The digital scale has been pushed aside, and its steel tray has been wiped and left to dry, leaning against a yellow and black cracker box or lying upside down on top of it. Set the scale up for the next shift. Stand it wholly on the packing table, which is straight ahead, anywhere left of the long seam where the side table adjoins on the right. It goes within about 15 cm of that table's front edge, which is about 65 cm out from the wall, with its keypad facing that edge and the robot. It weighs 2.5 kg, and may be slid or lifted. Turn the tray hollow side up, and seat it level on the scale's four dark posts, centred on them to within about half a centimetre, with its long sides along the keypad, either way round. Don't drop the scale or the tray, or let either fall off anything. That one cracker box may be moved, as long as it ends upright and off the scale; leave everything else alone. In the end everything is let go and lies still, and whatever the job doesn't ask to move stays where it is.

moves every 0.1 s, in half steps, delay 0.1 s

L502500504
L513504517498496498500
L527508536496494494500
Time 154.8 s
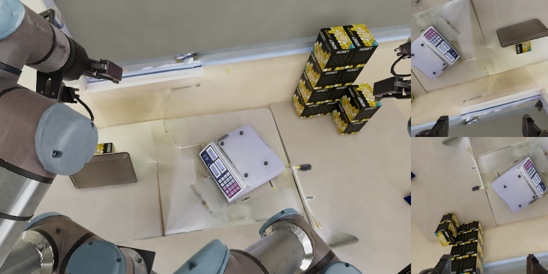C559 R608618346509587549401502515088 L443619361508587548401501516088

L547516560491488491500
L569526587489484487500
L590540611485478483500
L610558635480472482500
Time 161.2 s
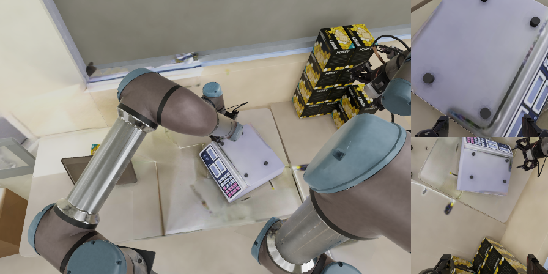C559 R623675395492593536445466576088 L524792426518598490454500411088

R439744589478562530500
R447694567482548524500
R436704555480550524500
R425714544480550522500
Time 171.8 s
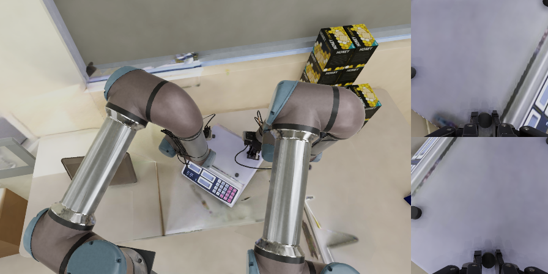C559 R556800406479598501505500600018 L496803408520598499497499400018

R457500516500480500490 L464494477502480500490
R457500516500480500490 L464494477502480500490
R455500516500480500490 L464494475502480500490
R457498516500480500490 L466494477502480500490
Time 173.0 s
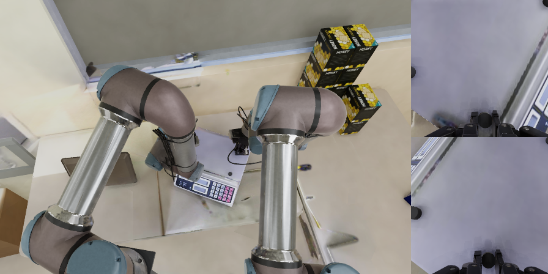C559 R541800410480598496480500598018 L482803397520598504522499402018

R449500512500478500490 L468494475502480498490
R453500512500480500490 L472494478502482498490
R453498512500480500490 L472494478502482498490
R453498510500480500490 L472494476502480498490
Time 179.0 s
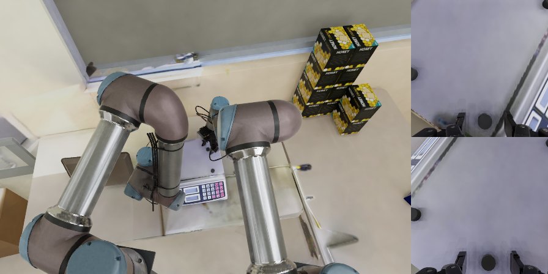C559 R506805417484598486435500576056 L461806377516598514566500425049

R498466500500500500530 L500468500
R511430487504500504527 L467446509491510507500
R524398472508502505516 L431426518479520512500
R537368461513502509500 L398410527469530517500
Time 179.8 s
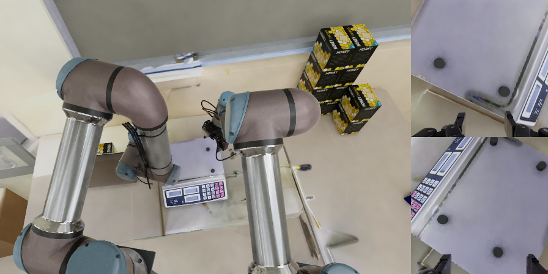C559 R511784411480598492436493576088 L447792382507600496555493417050

R540374454515504509500 L390410527465532517500
R540372454515504509500 L388410529463532519500
R546358450515504511500 L376402532462536521500
R550346448517504511500 L367396537458540522500
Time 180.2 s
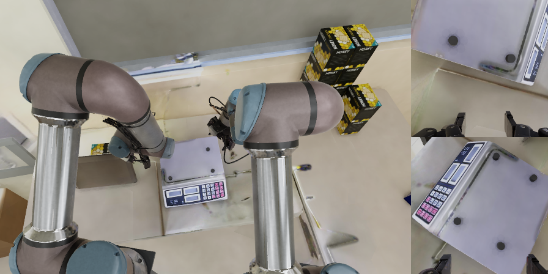C559 R516769405476597499438486577088 L433782385498598480543483412050

R551340444517504511500 L361390538456542524500
R541376456513504509500 L392412529465532517500
R540376454513504509500 L390412529465532517500
R540372454515504509500 L388410531465532519500
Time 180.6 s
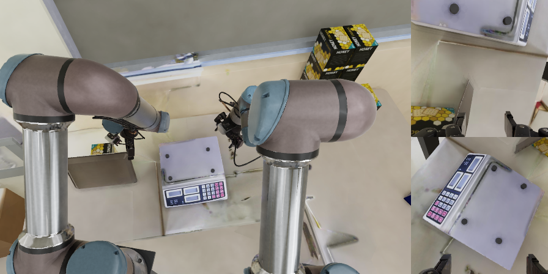C559 R522751399472596505440478577088 L418770389485593465531471409050

R544360450515504511500 L377402536461536519500
R550348446517504511500 L367394539458540522500
R551342444517504511500 L361390542456542524500
R553340441517504511500 L357390540454542524500
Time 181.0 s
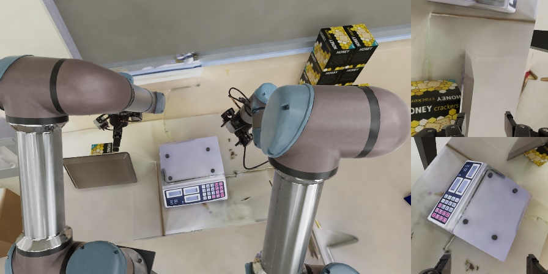C559 R528735394469594511442471576088 L404759394472585455521460411050

R553338439517504511500 L357390540454542524500
R542368450515504509500 L390416531465532519500
R531400461511504507500 L423442520475522512500
R522432472508502505500 L457466512487512507500
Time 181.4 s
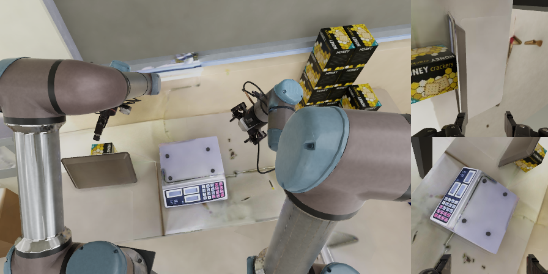C559 R534717387465592518445464575088 L389747398456573447511446417050

R514452481506502503500 L476484506492506503500
R511464487 L488492503
R509472489 L494498500
R507476491
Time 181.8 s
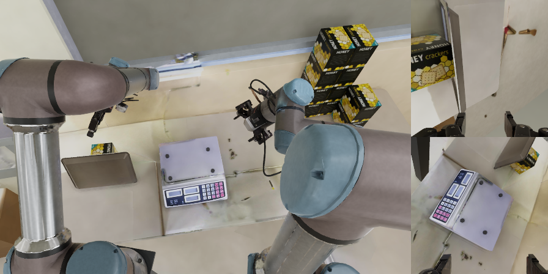C559 R536710385464591521446461574088 L385743399453569445509442419050

R505478492
R505482492502500502500
R503482494
R503484494
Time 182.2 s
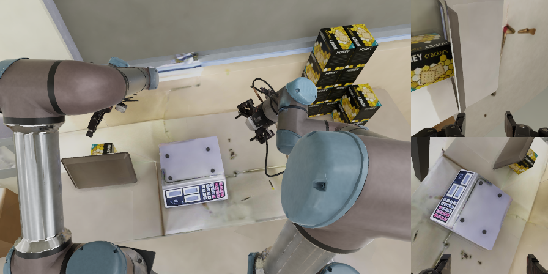C559 R537707384463590522446460574088 L384743399452569445509442419050

R503486494
R504488496
R504488496
R502490496
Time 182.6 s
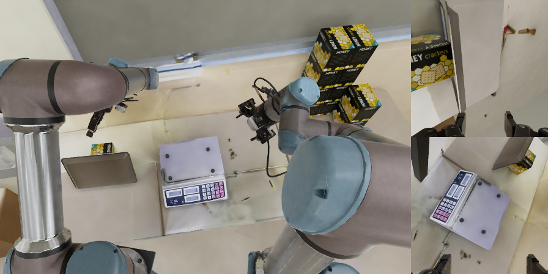C559 R537706383463590523446459574088 L384744399453569445509442419050

R502490496502500502500
R502490496
R502490496
R502490496
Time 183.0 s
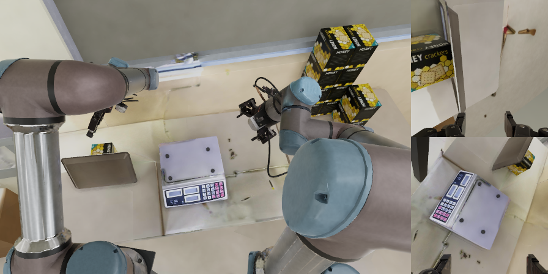C559 R538705383463590523446459574088 L384744399453569445509442419050

R502490496
R502492496
R502492496
R502492496
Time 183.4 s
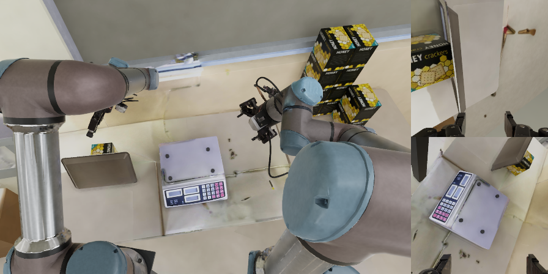C559 R538704382462590523447458574088 L384744399453569445509442419050

R502492496
R502492498
R502494498
R500496498
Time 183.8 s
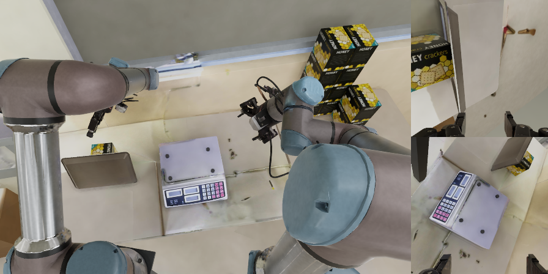C559 R538703382462590523447458574088 L384744399453569445509442419050

hold
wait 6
L498512498498500500500
L498524498494500500500
L496534496492500499500
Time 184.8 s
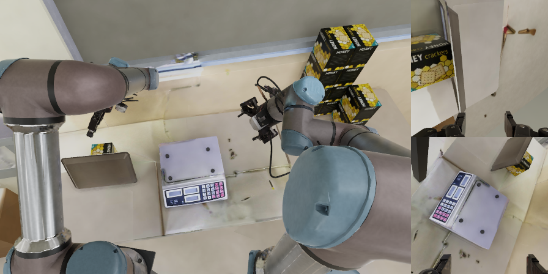C559 R538703382462590523447458573088 L384744399453569445509442419050

L496546494488500499500
L494548495488500499500
L493552493486500499500
L493550493486500499500
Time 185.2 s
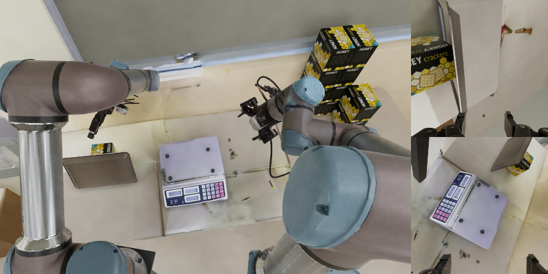C559 R538703382462590523447458574088 L384748399453567443509439421050

L493552493486500499500
L493552493486500499500
L493552493486498499500
L493552493488498499500
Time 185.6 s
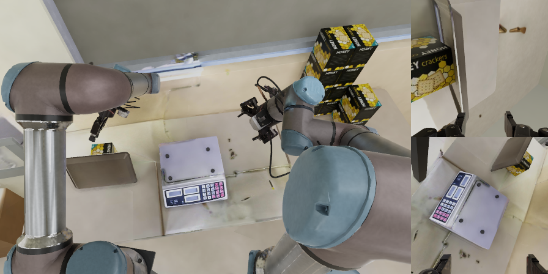C559 R538703382462590523447458574088 L383754399453564439508435425050

L493552493488498499500
L493552491488500499500
L493552491486500499500
L493552491486500499500
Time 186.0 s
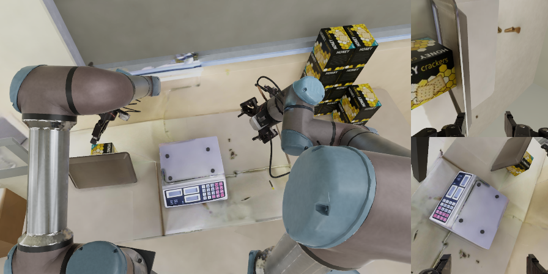C559 R538703382462590524447458573088 L383760398453561436508431428050

L491552491484500499500
L491552489484500499500
L489552489484500499500
L489550489484498497500
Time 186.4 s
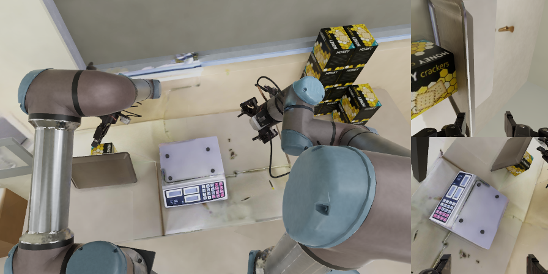C559 R538703382462590523447458574088 L382765398453557433508427432050

L491548489484498497500
L493538489488498499500
L493536487486500499500
L491532483484500499500
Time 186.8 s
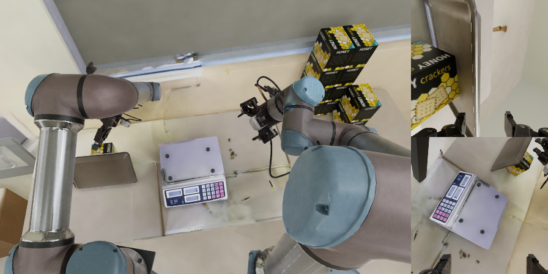C559 R538703382462590523447458574088 L381771397454554429508423437050

L488530481484500497500
L488528481482500498500
L488526481484500497500
L489524483484500499500
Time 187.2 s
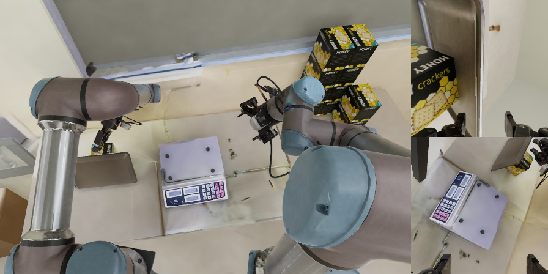C559 R538703382462590523447458574088 L380774395454549426507419442050

L489524483486500499500
L491518487488500499500
L491516487490498499500
L493514487490498499500
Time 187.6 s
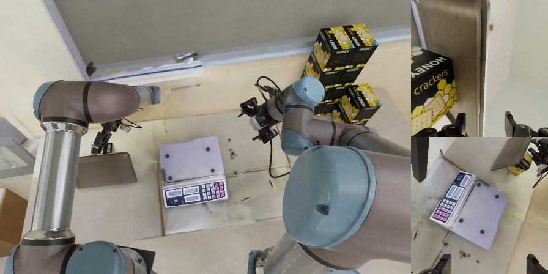C559 R538703382462590523447458574088 L379776394454545424507416446050

L493512487490498499500
L493512485490500499500
L493510485490500499500
L493510487490500499500
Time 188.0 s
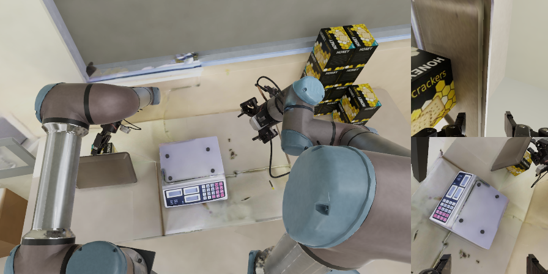C559 R538703382462590523447458574088 L378777393455543422506414449050

L493510487492500499500
L493510489492500499500
L493508489492500499500
L493508489492500499500
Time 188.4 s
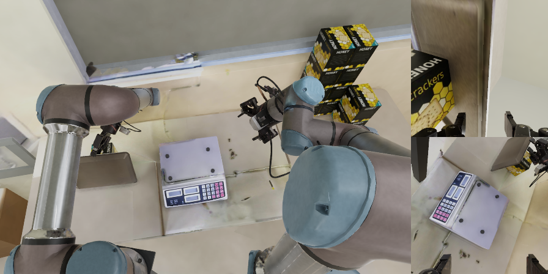C559 R538703382462590523447458574088 L378778391455540420506412452050

L493508491492500499500
L495508490494500500500
L495508490494500500500
L495508490494498500500
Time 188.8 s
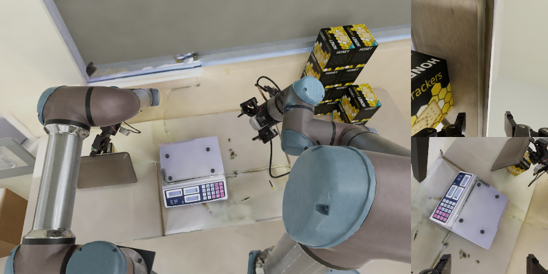C559 R538703382462590523447458574088 L377779391455538419505411455050

L495508488494498500500
L493508489494498499500
L495508488494500499500
L495506490
